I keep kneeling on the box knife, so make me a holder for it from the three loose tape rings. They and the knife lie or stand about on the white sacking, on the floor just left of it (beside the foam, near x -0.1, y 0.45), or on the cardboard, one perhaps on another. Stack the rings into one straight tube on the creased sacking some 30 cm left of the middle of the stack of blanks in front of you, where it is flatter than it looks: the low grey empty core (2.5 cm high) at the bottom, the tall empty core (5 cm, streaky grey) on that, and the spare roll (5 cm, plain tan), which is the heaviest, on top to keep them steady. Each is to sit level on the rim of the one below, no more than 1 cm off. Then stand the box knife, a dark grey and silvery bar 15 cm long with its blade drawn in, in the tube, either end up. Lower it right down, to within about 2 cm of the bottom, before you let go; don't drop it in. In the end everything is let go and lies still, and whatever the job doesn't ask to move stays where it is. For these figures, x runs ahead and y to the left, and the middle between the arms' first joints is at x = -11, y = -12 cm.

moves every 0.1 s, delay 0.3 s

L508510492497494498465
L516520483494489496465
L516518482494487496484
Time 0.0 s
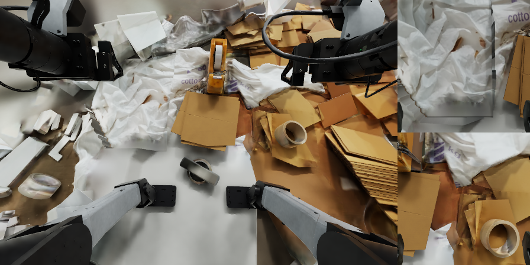C571 R566566304501587548600499498098 L449564304501589546600502495098

L516515480496483496500
L517517477495480496500
L515515480495482496500
L514516479495480496500
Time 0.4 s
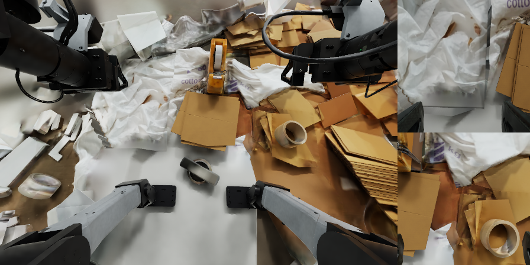C571 R566566304501587548600499498098 L455571299502593538600498500064

L516519478495478496500
L515516479495480496500
L515516479495479496500
L517519478495478496500
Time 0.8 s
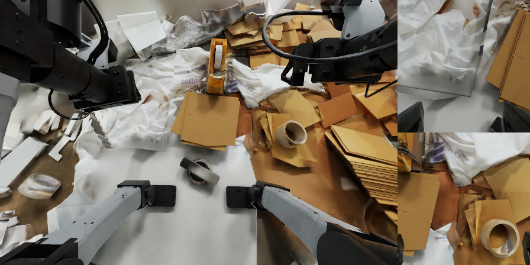C571 R566566304501587548600499498098 L462578293500595530599495515064

L514517481495480496500
L514517480495479496500
L517519479495478496500
L515517480496481496500
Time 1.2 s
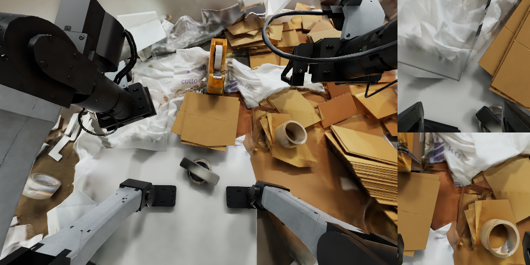C571 R566566304501587548600499498098 L469585286500598521595494531064

L515518481495479496500
L518520480495478495500
L518518483495481495500
L520519483495479494500
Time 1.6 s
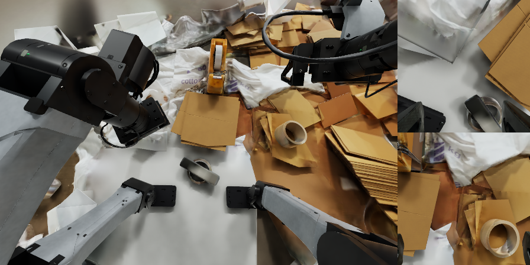C571 R566566304501587548600499498098 L475592280500599513589494546064

L522522481495478493500
L520519482495481493500
L520520482494480493500
L521520484495481493500
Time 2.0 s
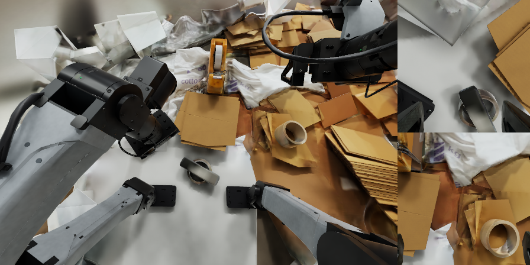C571 R566566304501587548600499498098 L480599274500600505580497560064

L520520483494482493500
L514512488496486494500
L511510491496487495500
L511510493497489495500
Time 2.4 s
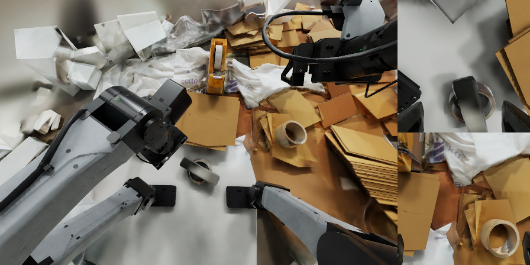C571 R566566304501587548600499498098 L486607269504600499569498572064

L510511493497490495500
L509509493497492496500
L508507494497493496500
L508506495498494496500
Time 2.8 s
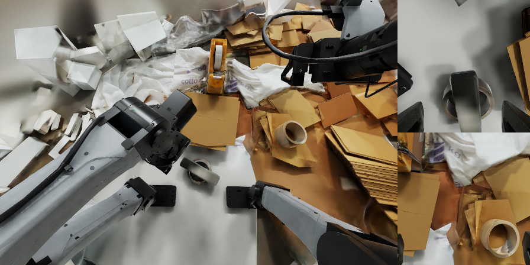C571 R566566304501587548600499498098 L488611267507600496560499580064

L508507496498494497500
L508507495498495497500
L507506496498495497500
L505504496498496498500
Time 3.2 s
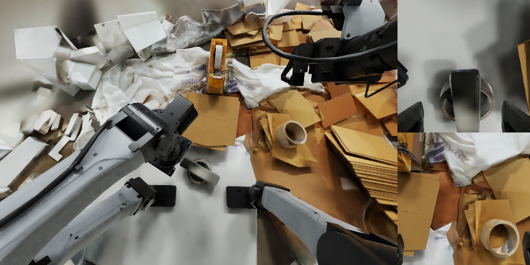C571 R566566304501587548600499498098 L490614266510599494555500583064

L505501498499497498500
L505500499
L504500499
L504500499
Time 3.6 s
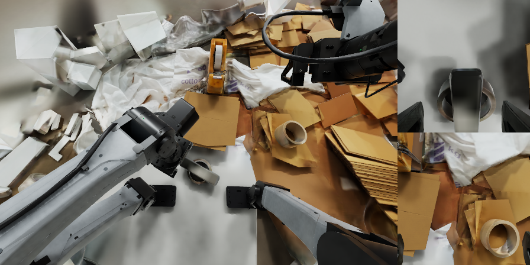C571 R566566304501587548600499498098 L491616265511599492552501585064

L504500499
L503500499
hold
hold
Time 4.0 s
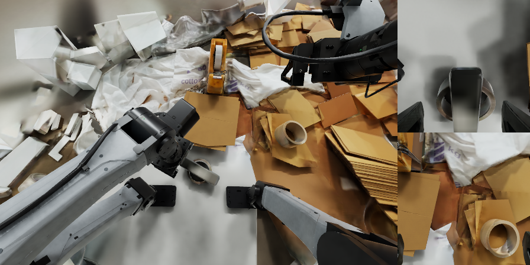C571 R566566304501587548600499498098 L491616265511599492551501586064

hold
hold
L502509501
L505519501500501499500
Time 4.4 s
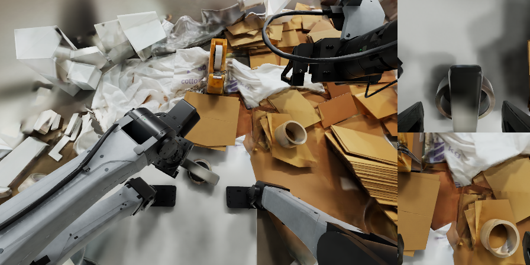C571 R566566304501587548600499498098 L492616264512599492551501586064

L504524499
L501523497
L500518497
L500511497
L500509498
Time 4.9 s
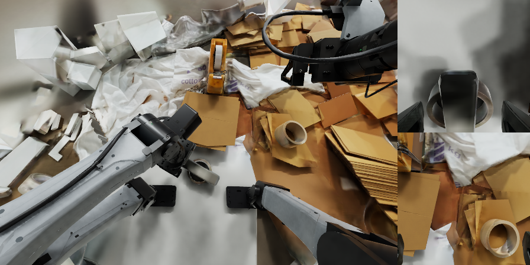C571 R566566304501587548600499498098 L493622265514599493552498586064

L500509499
L500510499
L500510498
L500510498
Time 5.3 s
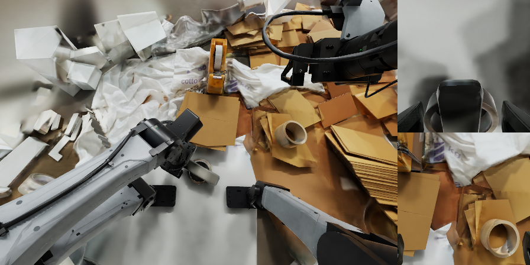C571 R566566304501587548600499498098 L494626265514599493552499586064

L500510498
L500507498
L499504499
L499502500
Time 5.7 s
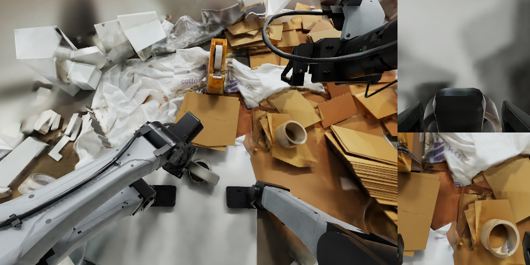C571 R566566304501587548600499498098 L494629264514599493552499586064

L499502500
L499502500
hold
hold
hold
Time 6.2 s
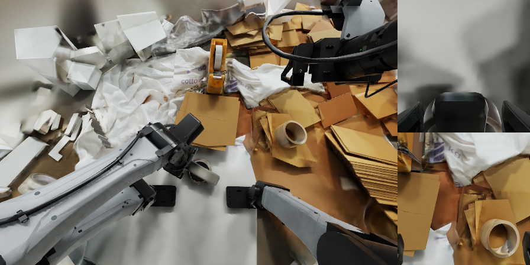C571 R566566304501587548600499498098 L494630264514599492552499586064

hold
hold
R500500500500500500460 L500500500500500500460
R500500500500500500460 L500500500500501500460
R500500500500500500470 L500500500500501500460
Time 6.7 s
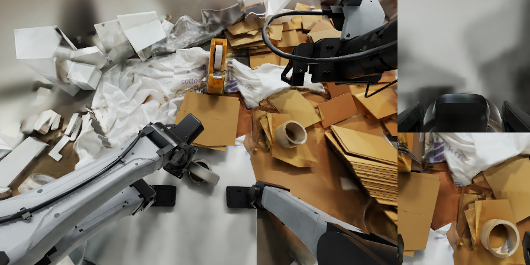C571 R566566304501587548600499498098 L494631264513599492552500586064

R500500500500500500487 L500500500500501500461
R500500500500500500494 L500500500500500500461
L500500500500500500461
hold
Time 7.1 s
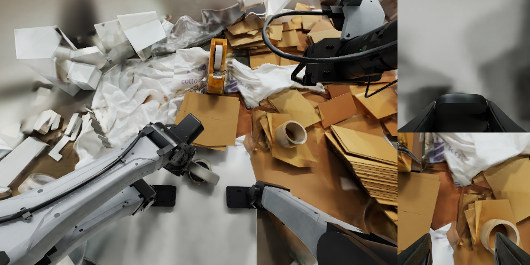C571 R566566304501587548600499498049 L494631264513599492552500586039

hold
R492509493499498500500 L500489500
R484519485499496499500 L499479500
R480522481499495499500 L489473510501496499490
R481517480500495499500 L484470525505492497490
R485512484501497499500 L482474528506492496490
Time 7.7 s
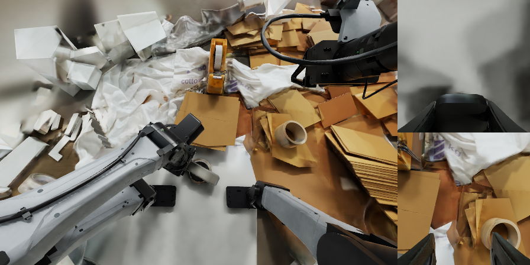C571 R565568303501588547600500499046 L493631263512599490552503586039

R485514484500497499500 L477479528505494497490
R484516484500497499500 L473482529505494498490
R486515485500497499500 L474484528505496498490
R486515485501497499500 L472486528505496498490
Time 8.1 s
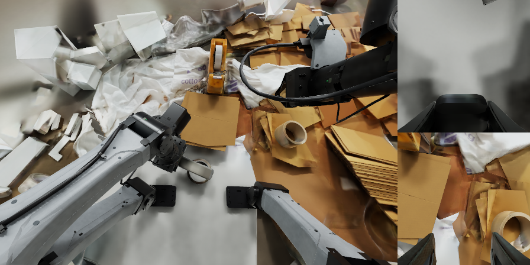C571 R559575297498589545600499506046 L486625267512599490542504591039

R485516484501497499500 L469488528504496499490
R486515484500498499500 L471489526504496499490
R486515485500498499500 L470490527503496500490
R486516485500498499500 L468490528503495500490
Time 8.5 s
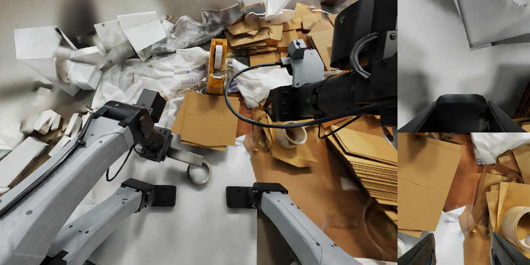C571 R553581292496590544599499512046 L476623275514599493531502595039

R487516486500498499500 L469490527504495500490
R487515486500498499500 L468490528505495500490
R486516485500498499500 L465491529504494501490
R487516486 L467491529504494501490
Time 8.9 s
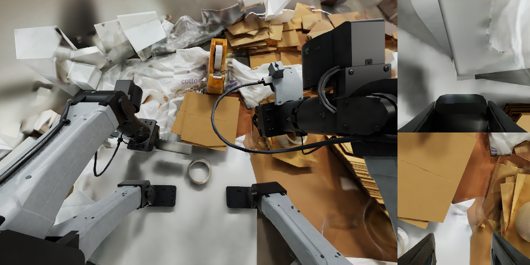C571 R547587287494591542598498517046 L466622282516599494521503598039

R488516486501499499500 L466492530505494501490
R487517486501499499500 L463493531505493501490
R488516487500499499500 L465493530504493502490
R488517487500500499500 L464493530504493502490
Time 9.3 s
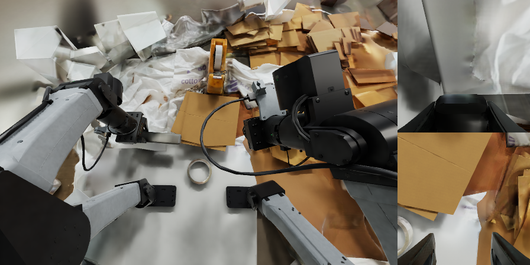C571 R542592282493591540597497523046 L455622289517598495512503599039

R488518487500500499500 L462493531504492502490
R489516487501500499500 L463494529504492502490
R489516487501501499500 L463495529504492502490
R487517487501500500500 L461495529504491502490
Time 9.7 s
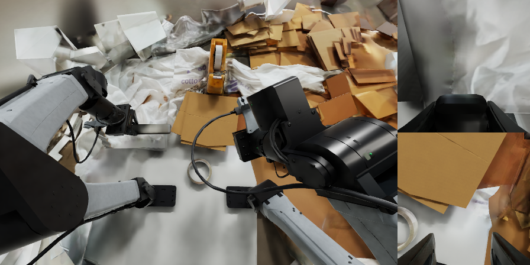C571 R537598277492592538596497529046 L445623297517598497502502600039

R489517489 L462495528504492502490
R489518489501501500500 L462495528504491502490
R488518488501500500500 L461496529504490502490
R489517489500500499500 L463496528503490502490
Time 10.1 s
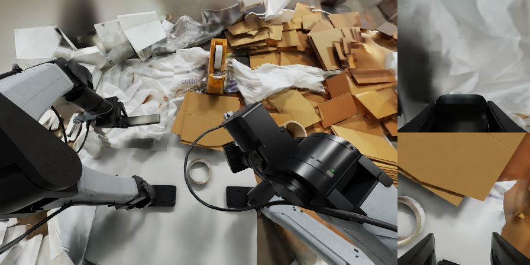C571 R531604272491593536594496534046 L433624304517598500492502600039

R488518490500501499500 L462497527503489502490
R487520490500500499500 L461498527503488501490
R489520490 L463498525502488501490
R490521490500500499500 L463499524502488501490
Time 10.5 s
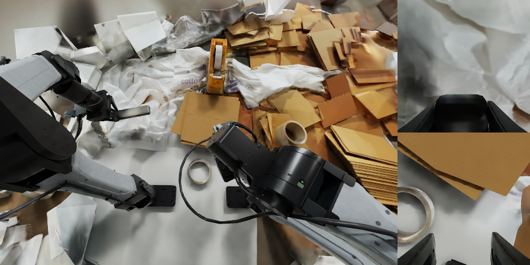C571 R526610267490593535592496538046 L422625312516599503483500599039

R489521491500500499500 L465500524502488501490
R490520491500499499500 L466500522502489501490
R495514495 L476498515501491500490
R497512497 L480499512501492500490
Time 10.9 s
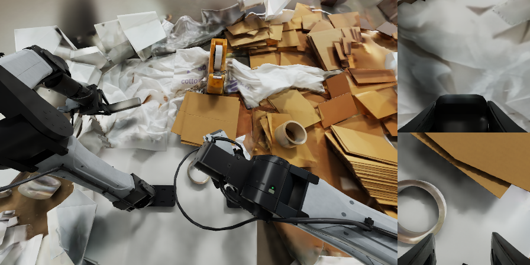C571 R521617263489594533591496542046 L411627320515599505473499596039

R497512499501500500500 L482500512502492501490
R497513499 L482501512502492501490
R498512500 L484501510501493500490
R498510499501499499500 L484499510502494501490
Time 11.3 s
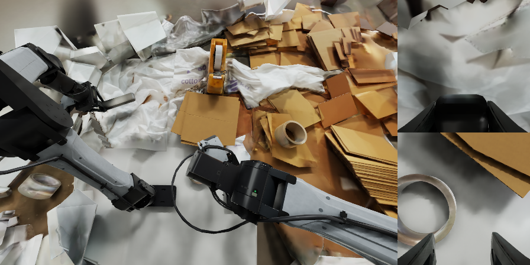C571 R518621261489594532590496543046 L404630325515599506466499594039

R499509499 L485498509502494501490
R499508499 L486498508502495501490
R499508500501499499500 L486498508502495501490
R499508500 L486498508502495501490
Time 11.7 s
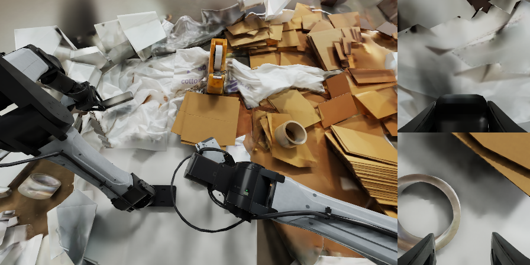C571 R517625261489594531590496544046 L401632327514599507462499593039

R500506500 L488497507502495501490
R501504500 L490495506502496501490
R501502500 L492494505502497501490
R501502501 L492494505502497501490
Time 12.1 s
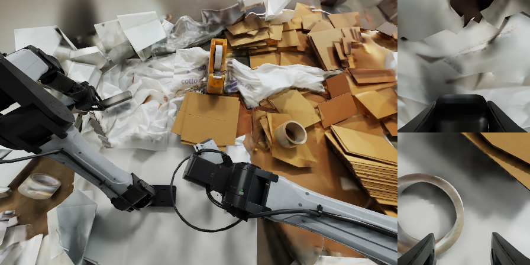C571 R516627260489594531589496545046 L399633328514599507460499592039

R501501501 L492494504502497501490
L492494504502497501490
L494495503
L497497502
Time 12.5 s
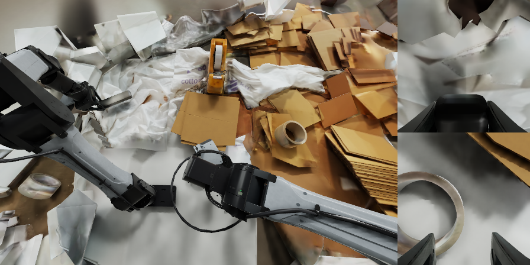C571 R516627260489594531589495545046 L398634329514599507459499591039

hold
hold
hold
hold
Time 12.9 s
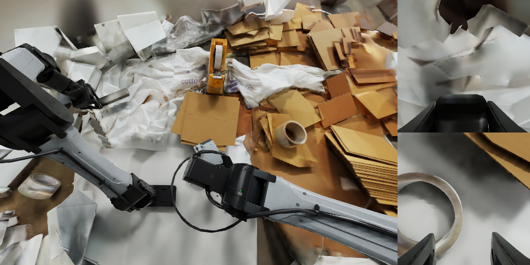C571 R517627260489594532589495545046 L396632330513599509457497590039

hold
R499503500 L500501500
R497506501 L500503500
R497508501 L500504499
R498509501 L501504499
R498509501499500499500 L501505499
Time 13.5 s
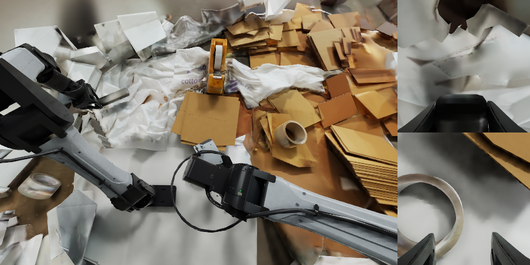C571 R516628261489594532589495545046 L396632330513599510457497590039

R499507501 L501506499
R500507501 L501507499
R500508501 L501507498
R500509501 L501508498
